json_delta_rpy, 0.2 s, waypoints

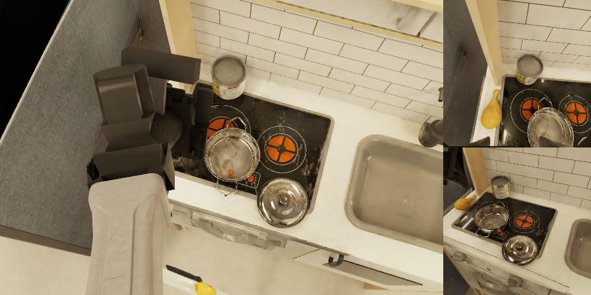R 347 130 198, 69 -1 -72, 6 -100 7, 64. Camera 149 -3 819, 29 10 -95, 30 -96 -1

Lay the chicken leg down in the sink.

{"arm": {"position": {"x": -4.1, "y": 16.6, "z": -36.0}, "rotation": {"roll": -1.3, "pitch": 1.7, "yaw": -0.9}, "grip": 0.86}}
